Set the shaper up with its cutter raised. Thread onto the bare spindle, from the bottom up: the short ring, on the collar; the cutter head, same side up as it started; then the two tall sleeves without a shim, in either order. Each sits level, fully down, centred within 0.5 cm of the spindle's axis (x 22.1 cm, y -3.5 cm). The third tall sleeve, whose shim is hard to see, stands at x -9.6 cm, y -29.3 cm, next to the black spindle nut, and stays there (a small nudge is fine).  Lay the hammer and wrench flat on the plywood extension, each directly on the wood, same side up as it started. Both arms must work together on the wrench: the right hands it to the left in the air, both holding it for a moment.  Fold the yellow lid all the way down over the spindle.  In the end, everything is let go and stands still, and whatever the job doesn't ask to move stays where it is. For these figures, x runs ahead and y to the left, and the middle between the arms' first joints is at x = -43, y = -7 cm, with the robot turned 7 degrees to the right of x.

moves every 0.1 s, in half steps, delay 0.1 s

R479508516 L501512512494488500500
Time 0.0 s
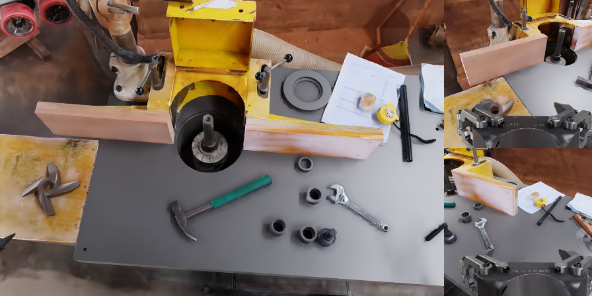C565 R658711284466560573590499543103e628683160 L376710300546558567583499444104e388683173

R456518531498498498500 L502524524488478501500
R420530552494496498494e508482501 L511542537480466502492e499480490
R401534568494496498494e515476509 L512552547476456502492e490458495
R383544571492492497491 L520560549472454502489
R381544573492494497494 L520562551470454502493
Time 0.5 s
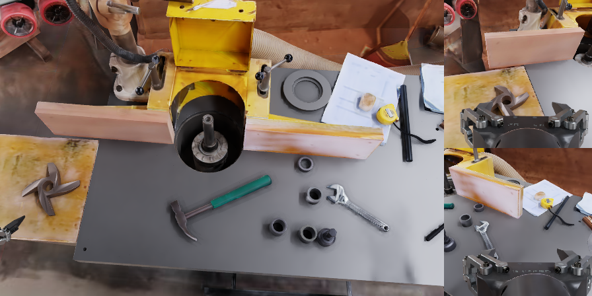C565 R644717295468563571591499542098e630681162 L375718309525567570596493472096e386677174

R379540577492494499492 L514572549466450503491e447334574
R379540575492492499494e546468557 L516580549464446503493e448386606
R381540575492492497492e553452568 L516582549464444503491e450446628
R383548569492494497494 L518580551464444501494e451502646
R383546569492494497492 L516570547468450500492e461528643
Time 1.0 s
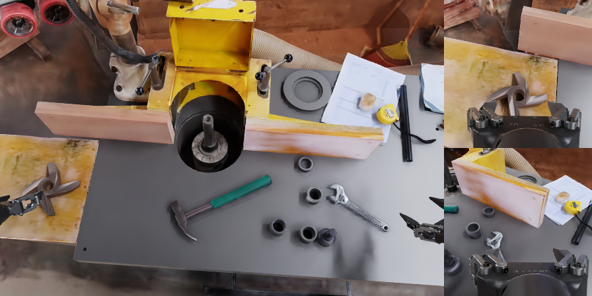C565 R614728317468568565589499545085e641672180 L377734323494584555597493521083e375653193

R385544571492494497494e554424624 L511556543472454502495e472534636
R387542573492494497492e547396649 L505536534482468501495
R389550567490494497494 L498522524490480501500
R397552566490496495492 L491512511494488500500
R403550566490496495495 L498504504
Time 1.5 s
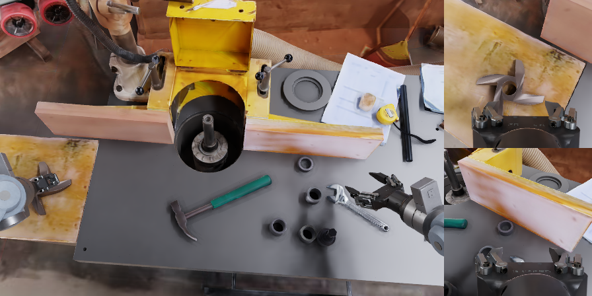C565 R585737337467573560588500548074e648653214 L379742331482591538589499546076e371657215

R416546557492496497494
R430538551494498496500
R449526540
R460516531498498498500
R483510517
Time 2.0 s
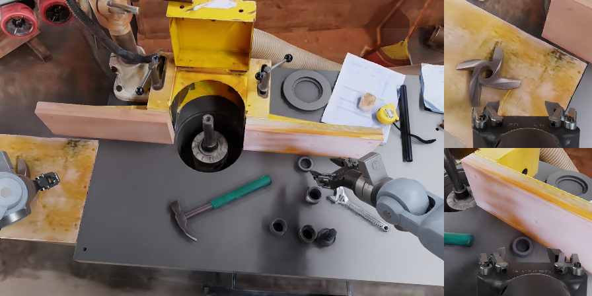C565 R569745348467576556587501550068e642641244 L379742331481591537588499547076e371657217

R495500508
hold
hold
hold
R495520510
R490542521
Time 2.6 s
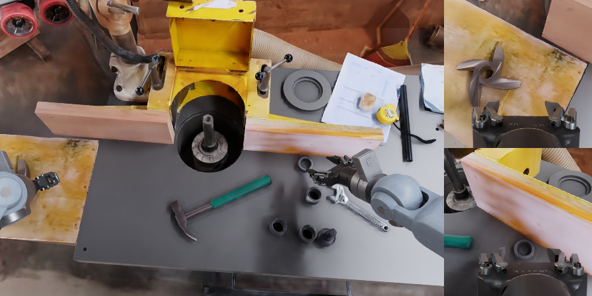C565 R567747350467576556587501550068e640642249 L378742331481591537588499547076e371657217

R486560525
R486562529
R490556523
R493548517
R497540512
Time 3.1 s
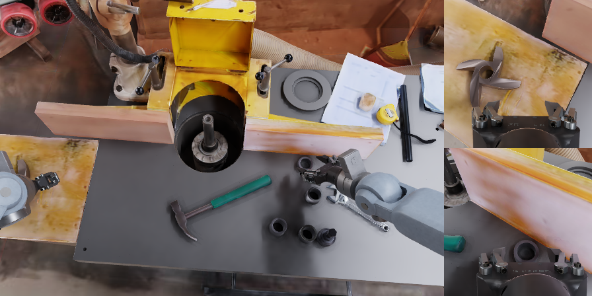C565 R564761355467577555586501550068e635646259 L378742331481591537588499547076e371657217

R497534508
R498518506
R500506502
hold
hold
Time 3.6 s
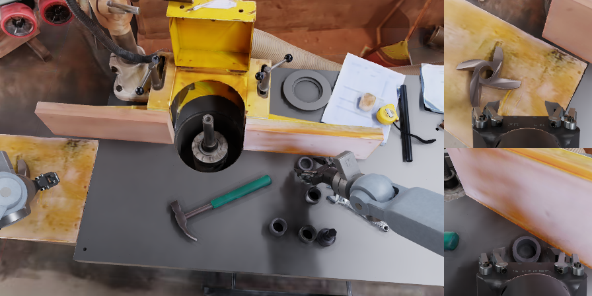C565 R563765356467577555587501550068e633648263 L378742331481591537588499547076e371657217

hold
R500500502500500500460
R500500502500500500460
R498500500500500500460
R498500500500500500460
R498500500500500500460
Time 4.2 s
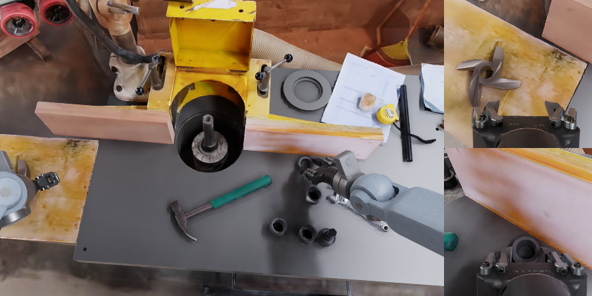C565 R563765357467577555587501550045e633648262 L378742331481591537588499547076e371657217

R498500498500500500460
R500476494
R499452488
R489428489
R479420488
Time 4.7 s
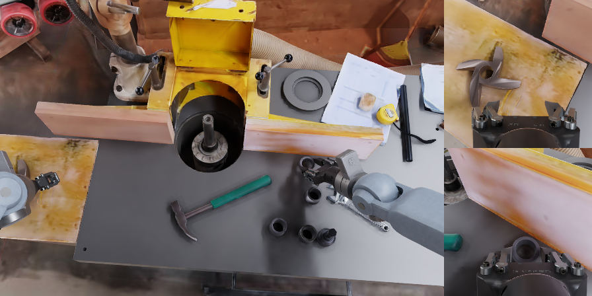C565 R563758354468577555587501550045e634645260 L378742331481591537588499547076e371657217

R452426496
R432436503502502500490
R400444510500504500490
R385444515
R377444517502502502490
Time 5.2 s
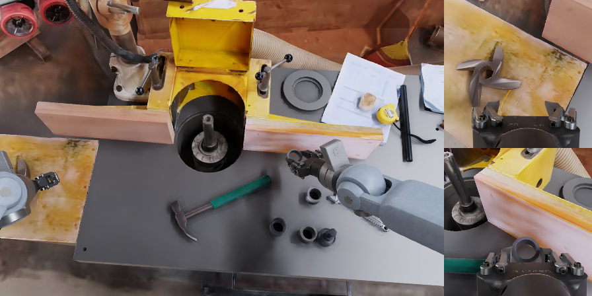C565 R545743355470577556588501547045e629639265 L378742331481591537588499547076e371657217

R381446517502504500490
R377446517502504500490
R379446519502504500490e425492564
R386448527502506502490e420494560
R386456531
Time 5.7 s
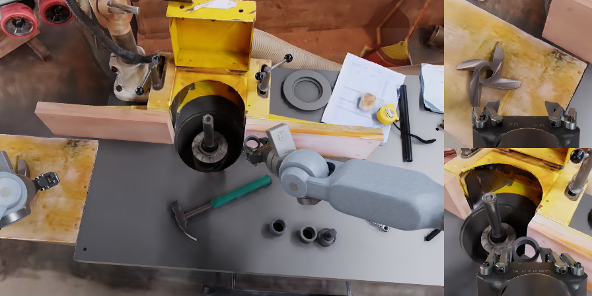C565 R515730359472577557590501543045e611636281 L378742331481591537588499547076e371657217

R399470548502504500490
R412480563502506500490
R433496569
R447504570
R468508559
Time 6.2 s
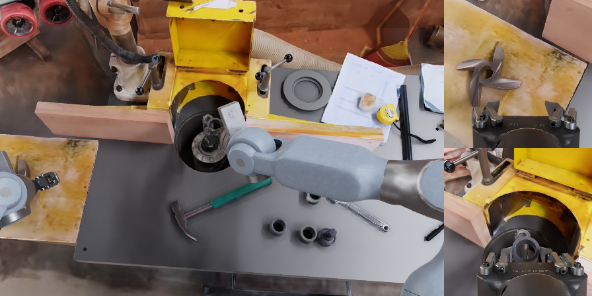C565 R494727371473577558591501541045e592637292 L378742331481591537588499547076e371657217

R477504546
R492500527e487520509
R497498512e498516504
R502498504
R502496504
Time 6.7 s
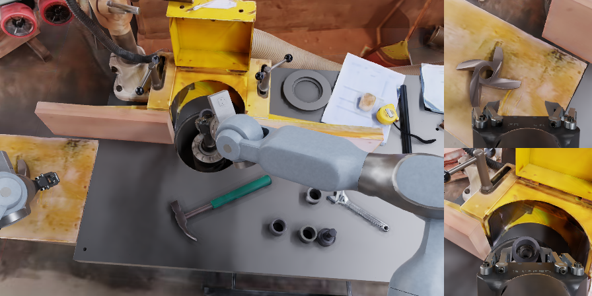C565 R490728377474577558592501540045e586641295 L378742331481591537588499547076e371657217

R502498504
R502498504
R502498504
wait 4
R500506500
R500512500
R500514500
R500512498
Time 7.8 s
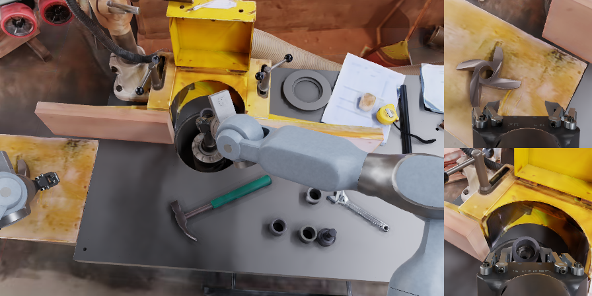C565 R490729378474576559592501540045e586642295 L378742331481591537588499547076e371657217

R500512498
R500516498e500520504
R502516498e502522504
R500512496
R500526500
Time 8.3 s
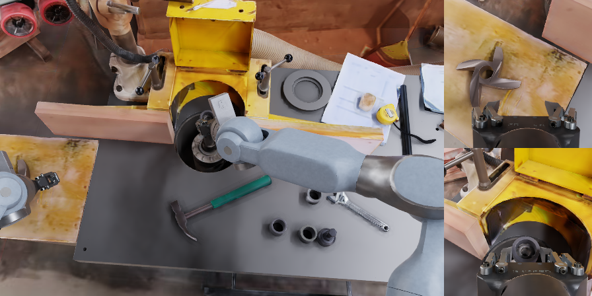C565 R491732378474577559592501540045e586645295 L378742331481591537588499547076e371657217

R498544498
R500560496
R502560496
R502560498e496550504
R502560498e498554504
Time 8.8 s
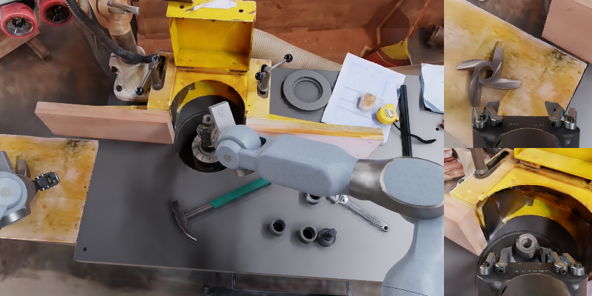C565 R490742378474576559592501540045e585650296 L378742331481591537588499547076e371657217

R500558496
R500552498
R500554498
R502554498
R502540498
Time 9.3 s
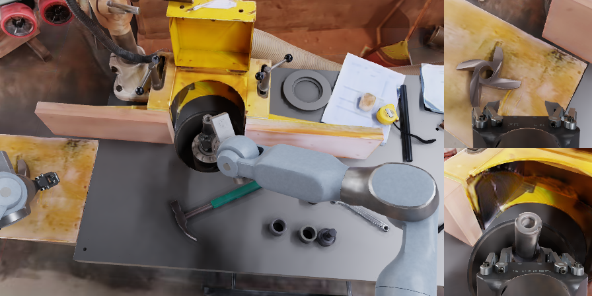C565 R490754378474576559592501540045e584660297 L378742331481591537588499547076e371657217

R502532498
R500528498
R500528496e496524500
R502524498e496520498
R500518498
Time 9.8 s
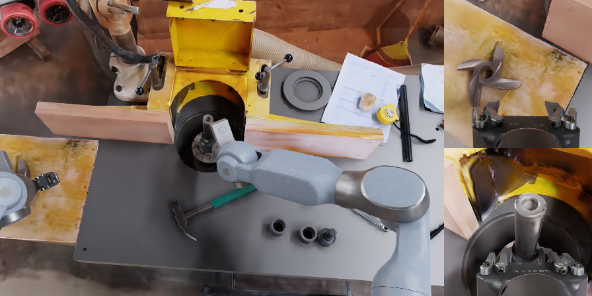C565 R490761378474576559592501540045e583664297 L378742331481591537588499547076e371657217

R500512500
R500516496
R500518496
R500518496
R500512498
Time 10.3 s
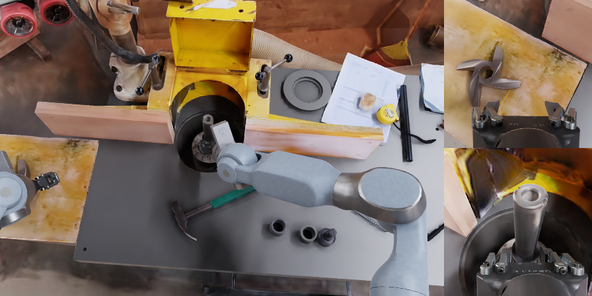C565 R490764378474576559592501540045e582666297 L378742331481591537588499547076e371657217

R500508498
R500506498
R500506496
R500506496
R500504498
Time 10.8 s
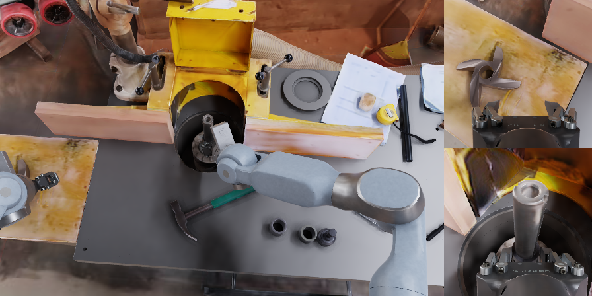C565 R491765378474576559592501540045e582667297 L378742331481591537588499547076e371657217

hold
hold
hold
R500500500500502500516 L478506504502500502500
R500500500500502500516 L456510507504500504500
R505480484500500500515 L438518503
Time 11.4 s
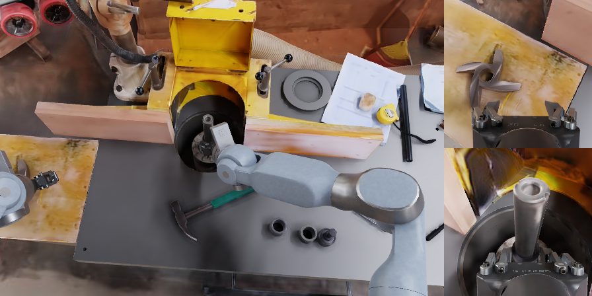C565 R491765378474576559592501540050e583666297 L376742332481590539589499546076e371657217

R514460469498500500505 L438518503504498502500
R518436452 L436516503504498504500
R520424442 L436518501504498504500
R529422428500492502500 L438520505504498502500
R536422421500488502500 L436522505504498504500e500510498
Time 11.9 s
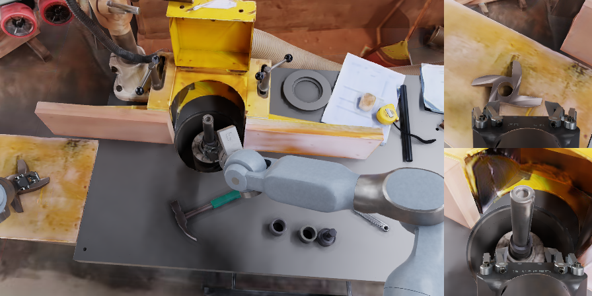C565 R496754368474577558592501540060e593659294 L362746334479588543589499546076e371657215

R552428414500486500500 L445532518e499512518
R557430405500482500500 L458540531
R565438401500478500505 L472544528
R569448399500478500505 L481548511
R574468394500478500505 L492546503
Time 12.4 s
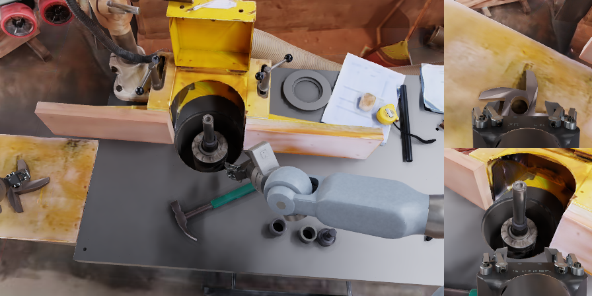C565 R512737348466577554585501552062e617648279 L351755339478587544588499547076e371658221

R576484392500478500500 L498540500
R578508388498478500500 L498524498
R576516390498478500500 L498512496
R574530394498480500500
R571536402500482500500e554514372
